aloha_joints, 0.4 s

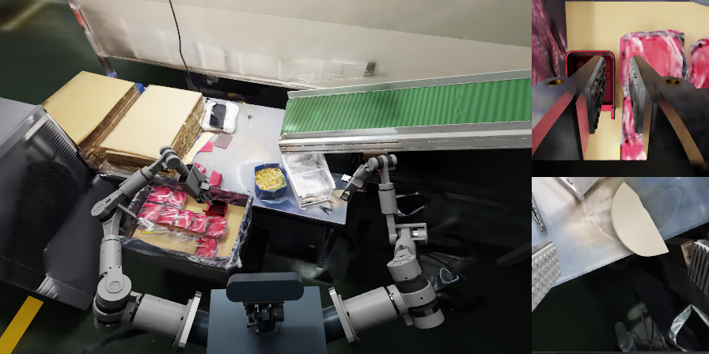R joints -61 72 107 -94 32 112 -46, 570 -396 106, 24 5 -97, 81 -56 17, 81. L joints 18 63 -46 -78 -91 92 47, 492 231 181, -10 -33 -94, -97 26 1, 16. Camera -156 -6 1311, 56 -1 -83, -3 -100 -1
[0.317, 1.100, -0.795, -1.356, -1.585, 1.607, 0.828, 0.20, -1.059, 1.262, 1.864, -1.640, 0.564, 1.953, -0.810, 1.00]

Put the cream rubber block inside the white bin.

[0.317, 1.100, -0.795, -1.356, -1.585, 1.607, 0.828, 0.22, -0.945, 1.225, 1.787, -1.296, 0.625, 1.855, -1.165, 1.00]
